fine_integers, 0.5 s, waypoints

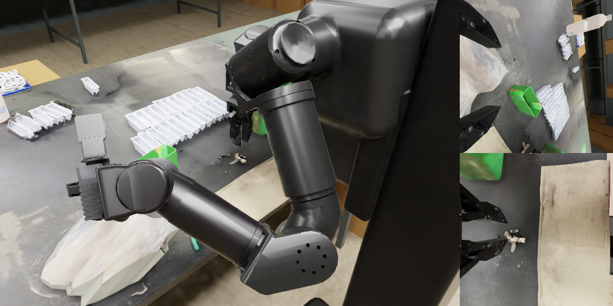R 368 -22 70, 3 -2 -100, -14 99 -3, 30. L 263 447 205, 75 -30 -59, -37 -93 0, 103. Camera -404 630 740, 64 -50 -58, -62 -79 0
36806,-2223,6963,-2127,31016,-365,2994,26267,44719,20516,26147,-4938,13180,10300

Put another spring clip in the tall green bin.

34350,-277,4604,-2826,31314,44,2984,26268,44719,20516,26147,-4938,13180,10300
